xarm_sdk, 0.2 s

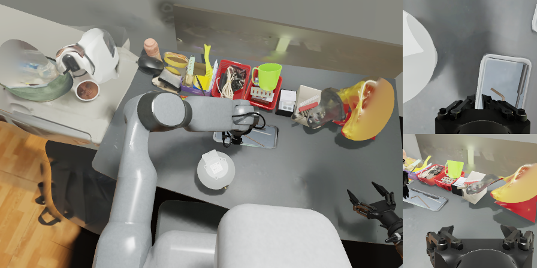R 296 -454 197, 76 31 -57, 37 -93 -1, 89. L 469 -43 37, 0 0 -100, 100 9 0, 15. Camera 59 58 1311, 32 2 -95, 9 -100 1
right.set_servo_cartesian([295.6, -454.1, 197.1, -179.2, -55.4, 21.0])
right.set_gripper_position(850)
left.set_servo_cartesian([469.1, -43.2, 36.7, -180.0, 0.0, 95.0])
left.set_gripper_position(139)

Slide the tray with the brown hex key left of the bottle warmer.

left.set_servo_cartesian([465.8, -45.9, 31.6, -179.9, 0.0, 89.5])
left.set_gripper_position(132)
